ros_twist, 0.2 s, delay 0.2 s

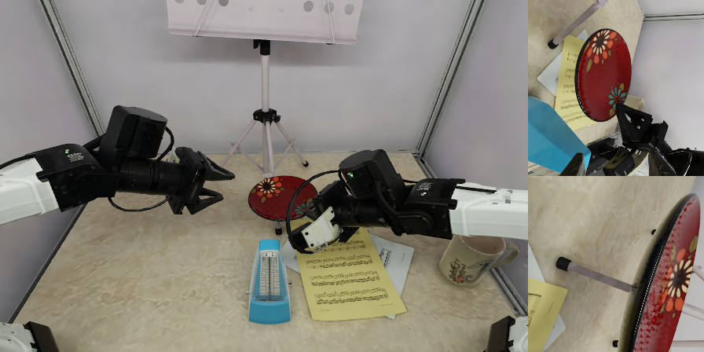R 263 -87 200, 56 57 -60, 41 44 80, 4. L 250 88 286, 42 -74 -52, 26 -45 85, 42. Camera -181 6 666, 77 1 -64, 0 -100 -1

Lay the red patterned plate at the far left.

right_twist: {linear: {x: -0.001, y: 0.002, z: 0.003}, angular: {x: 0.00, y: 0.01, z: 0.01}}
right_gripper: {position: 0.000}
left_twist: {linear: {x: 0.000, y: 0.000, z: 0.000}, angular: {x: 0.00, y: 0.00, z: 0.00}}
left_gripper: {position: 0.043}
